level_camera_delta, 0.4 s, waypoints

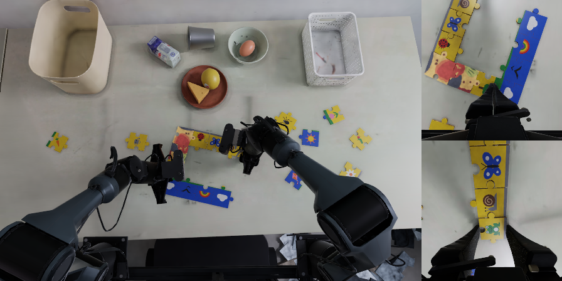R 121 819 146, 0 100 1, 27 -1 96, 53. L -113 820 71, 35 94 5, 10 1 -99, 0. Camera 834, 0 98 21, 100 0 0

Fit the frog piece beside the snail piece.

R500501500500500500498 L498504497499500501500
